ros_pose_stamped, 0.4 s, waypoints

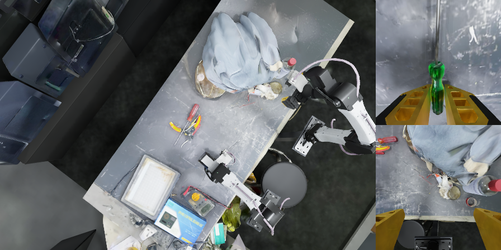R 278 -278 298, 44 1 -90, -2 -100 -2, 94. L 350 176 28, 5 1 -100, -98 20 -5, 16. Camera 528 134 1356, 3 -5 -100, -85 -53 0
right_pose: {position: {x: 0.2781, y: -0.2778, z: 0.2979}, orientation: {x: -0.974, y: 0.013, z: -0.228, w: 0.007}}
right_gripper: {position: 0.0940}
left_pose: {position: {x: 0.3502, y: 0.1760, z: 0.0278}, orientation: {x: -0.631, y: 0.775, z: -0.013, w: 0.021}}
left_gripper: {position: 0.0159}

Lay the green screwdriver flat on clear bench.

right_pose: {position: {x: 0.2782, y: -0.2778, z: 0.2981}, orientation: {x: -0.973, y: 0.013, z: -0.228, w: 0.007}}
left_pose: {position: {x: 0.3302, y: 0.1731, z: 0.0583}, orientation: {x: -0.844, y: 0.535, z: -0.027, w: 0.007}}
left_gripper: {position: 0.0000}
